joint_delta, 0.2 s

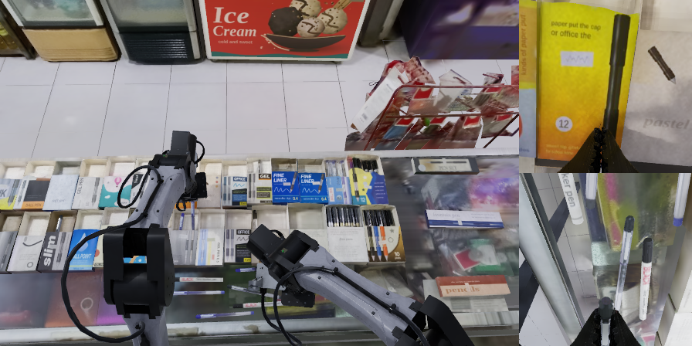R joints 45 97 68 -69 9 -37, 202 -67 88, 0 -21 -98, 99 -13 3, 8. L joints -4 124 95 -48 -3 -8, 464 208 48, 23 3 -97, 8 -100 -2, 3. Camera 40 48 934, 48 -3 -88, -4 -100 1

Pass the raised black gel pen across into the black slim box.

R500500500500500500492 L501500505407533496499
